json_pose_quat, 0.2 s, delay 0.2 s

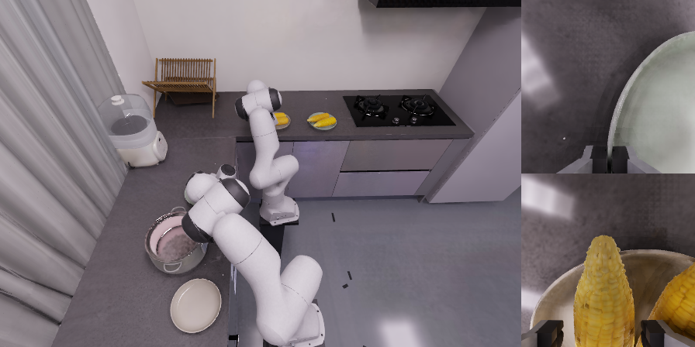R -38 -946 53, -34 -11 -93, 33 -94 0, 56. L 294 -303 27, 29 -16 -94, 82 -47 34, 3. Camera 95 530 1119, -2 -68 -74, -100 3 0
{"right": {"position": [-0.038, -0.946, 0.053], "rotation": [0.028, 0.970, 0.165, -0.178], "gripper": 0.056}, "left": {"position": [0.294, -0.303, 0.027], "rotation": [0.146, 0.854, 0.492, 0.087], "gripper": 0.003}}

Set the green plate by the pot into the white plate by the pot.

{"right": {"position": [-0.036, -0.944, 0.060], "rotation": [0.027, 0.970, 0.165, -0.178], "gripper": 0.054}, "left": {"position": [0.294, -0.303, 0.038], "gripper": 0.000}}
